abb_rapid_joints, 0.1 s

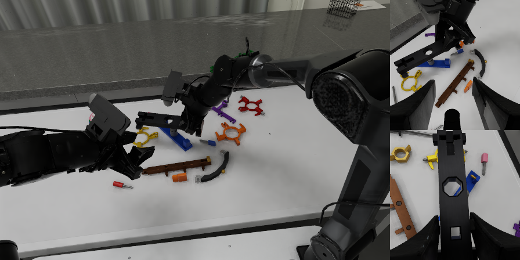R joints 27 100 -66 28 34 -66, 351 -36 113, 32 41 -85, 93 -30 20, 34. L joints -59 57 -33 43 17 -42, 205 63 189, 62 -57 -55, -73 -67 -14, 47. Camera -172 -31 582, 72 -4 -70, -9 -99 -4
T_ROB_R: MoveAbsJ [27.2,100.0,-66.5,27.5,33.8,-65.8], vmax, fine, tool0;
T_ROB_R: g_MoveTo 34.0;
T_ROB_L: MoveAbsJ [-59.3,56.9,-33.5,43.0,17.2,-42.0], vmax, fine, tool0;
T_ROB_L: g_MoveTo 47.2;

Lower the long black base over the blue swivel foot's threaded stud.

T_ROB_R: MoveAbsJ [27.3,93.9,-60.6,32.4,36.4,-79.7], vmax, fine, tool0;
T_ROB_R: g_MoveTo 0.5;
T_ROB_L: MoveAbsJ [-54.0,58.2,-30.2,54.0,2.6,-41.9], vmax, fine, tool0;
T_ROB_L: g_MoveTo 48.4;
